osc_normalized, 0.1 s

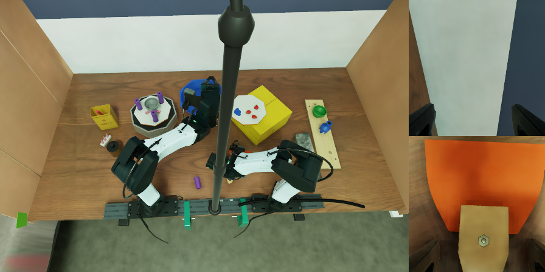R 183 -102 13, 47 -18 -87, -36 -93 -1, 67. L 409 2 289, 98 -11 -16, 16 -2 99, 61. Camera -189 46 992, 47 -1 -88, -4 -100 0

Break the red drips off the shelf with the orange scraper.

[0.000, 0.000, 0.000, 0.000, 0.000, 0.000, 0.46, 0.000, 0.000, 0.000, 0.000, 0.000, 0.000, -0.25]
